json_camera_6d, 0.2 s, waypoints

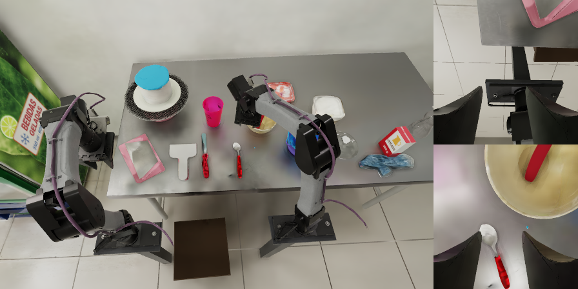R 124 -86 958, 13 5 99, 98 17 -14, 47. L -381 67 788, -1 40 92, 100 -6 4, 50. Camera 890, 0 -52 -86
{"right": {"position": [0.124, -0.086, 0.958], "rotation": [0.173, -0.985, 0.026, 0.976, 0.168, -0.140], "gripper": 0.047}, "left": {"position": [-0.381, 0.067, 0.788], "rotation": [-0.071, -0.913, 0.401, 0.997, -0.062, 0.037], "gripper": 0.050}}

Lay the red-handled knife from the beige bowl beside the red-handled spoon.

{"right": {"position": [0.163, -0.125, 0.963], "rotation": [0.299, -0.933, -0.198, 0.912, 0.341, -0.228], "gripper": 0.047}, "left": {"position": [-0.380, 0.067, 0.788], "rotation": [-0.071, -0.913, 0.401, 0.997, -0.062, 0.035], "gripper": 0.050}}
